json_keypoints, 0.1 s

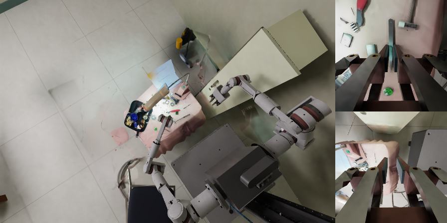R 409 -194 283, 1 9 -100, -100 0 -1, 19. L 515 108 18, 1 -18 -98, -100 -1 0, 8. Camera 305 258 1436, 19 -14 -97, -57 -82 0
{"right": {"points": [408.1, -205.1, 402.5, 428.4, -194.1, 283.1, 389.2, -194.2, 282.8]}, "left": {"points": [514.1, 129.4, 135.7, 500.9, 107.9, 17.6, 528.8, 108.0, 17.7]}}

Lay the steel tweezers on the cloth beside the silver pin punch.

{"right": {"points": [408.2, -205.2, 402.5, 429.0, -194.2, 283.1, 388.9, -194.3, 282.8]}, "left": {"points": [513.6, 120.7, 154.9, 503.9, 98.5, 36.9, 525.5, 98.7, 37.0]}}
